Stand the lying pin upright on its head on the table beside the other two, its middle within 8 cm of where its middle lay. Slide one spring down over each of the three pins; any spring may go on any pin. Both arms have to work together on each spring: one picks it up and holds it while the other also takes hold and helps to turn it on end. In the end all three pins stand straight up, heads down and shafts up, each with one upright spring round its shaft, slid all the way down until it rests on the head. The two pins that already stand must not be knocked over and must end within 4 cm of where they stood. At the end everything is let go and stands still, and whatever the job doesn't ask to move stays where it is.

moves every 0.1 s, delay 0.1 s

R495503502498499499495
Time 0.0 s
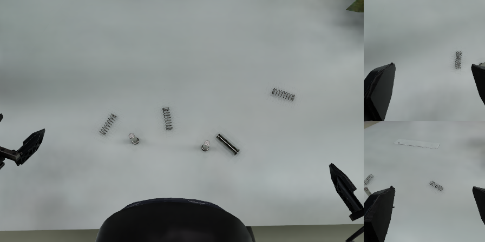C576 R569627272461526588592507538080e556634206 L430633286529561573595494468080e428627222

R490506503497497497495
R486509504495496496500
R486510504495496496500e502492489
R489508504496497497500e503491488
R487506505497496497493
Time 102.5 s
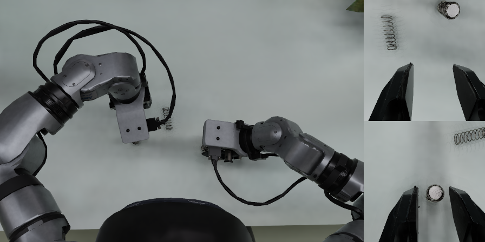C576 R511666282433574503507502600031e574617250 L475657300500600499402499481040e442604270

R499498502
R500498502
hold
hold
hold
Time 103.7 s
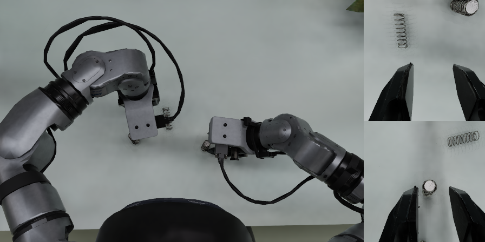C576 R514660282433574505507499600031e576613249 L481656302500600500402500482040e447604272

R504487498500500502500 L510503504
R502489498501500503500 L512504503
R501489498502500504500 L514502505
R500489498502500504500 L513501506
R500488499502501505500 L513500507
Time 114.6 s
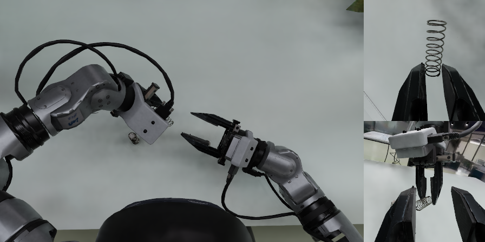C576 R501634286408488537539470587035e567633231 L489649297550586511439544434016e432600261

L505485498501492489490
L504485499501491489490
L501485499500490489490
L503488499500494491490
L503488499500495492490
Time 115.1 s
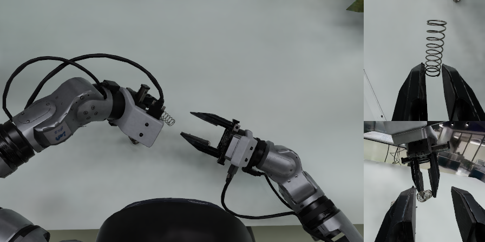C576 R501634286408488537539470587035e567633231 L489646296559578518455551427016e428599256

L503489500501494492490
L501488500501493492490
L502489499501494492490
L502490499500495493490
L502490500500495493490
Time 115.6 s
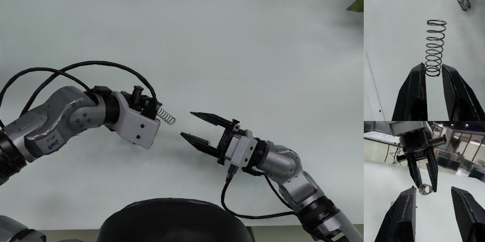C576 R501634287408488537539470587035e567633231 L489644295565572523466555424016e426599253

L501489500501494493490
L500489500501494493490
L500490499500494492490
L501490499500494492490
L502490499500494492490
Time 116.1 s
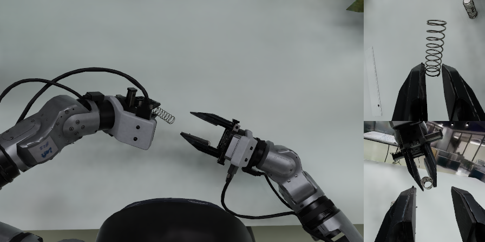C576 R501634287408488537539470587035e567633231 L489641295569566529479557421016e424598250

L502489499501495493490
L501490499501495494490
L501492500501497496490
L501495500500498497490
L501496501
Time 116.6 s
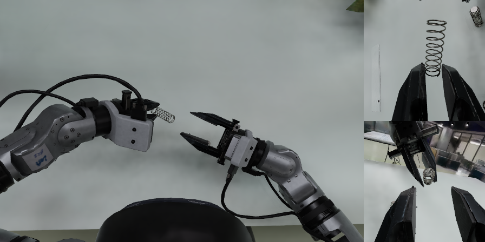C576 R501634287408488537539470587035e567633231 L489639294571562534487559420016e423597247

L501496501
L501496501
L500496501
L500497500
hold
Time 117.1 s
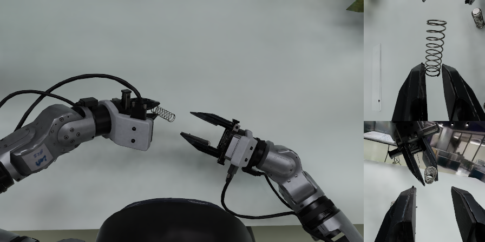C576 R501634287408488537539470587035e567633231 L489639294572561534488559420016e423597247

hold
hold
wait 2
R495499502
R490498504
R486498506
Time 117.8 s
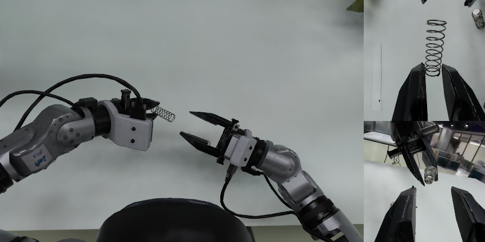C576 R499634287408487537539469587035e566633232 L489638294572561534488559420016e423597247

R486498505
R490499503
R491499502
R491499503
R490498503
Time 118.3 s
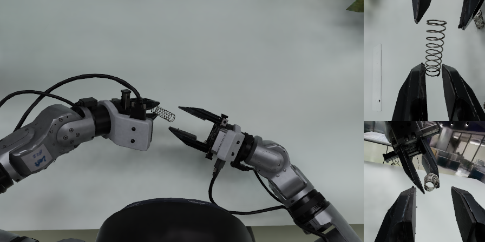C576 R495633289408487537539469587035e564634234 L489638294572561534488559420016e423597247

R492499502
R493500502
R493499502
R493498503
R494499503
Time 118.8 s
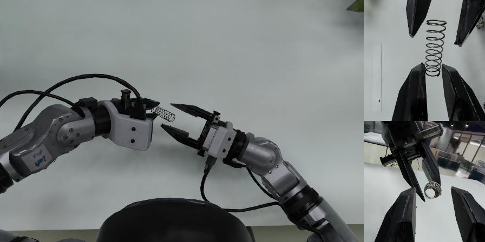C576 R492632290408487537539469587035e562635236 L489638294572561534488559420016e423597247

R494500502
R496501501
R498501501
hold
R499500500501500500464
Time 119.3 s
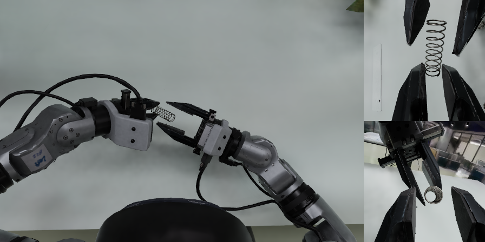C576 R490632291408488537539469587035e561636237 L489638294572561534488559420016e423597247

R499500500501500500464
R499499500501500500479
R500499500500500500483
R500499500500500500483
R500499500500500500483
R500499500497500496490 L501501500497501497490
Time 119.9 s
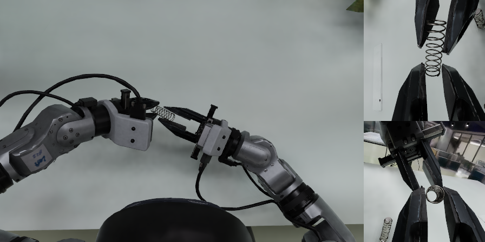C576 R490632291408488537539469587017e562635237 L489638294572560535489559420016e423597247

R499499501494500492490 L502502499494501493490
R499500501490500487490 L502502498489501487490
R499500500487500485490 L502502498487500484490
R499500500485500483490 L503502497485500482490
R500500501484500482490 L504502497484500481490
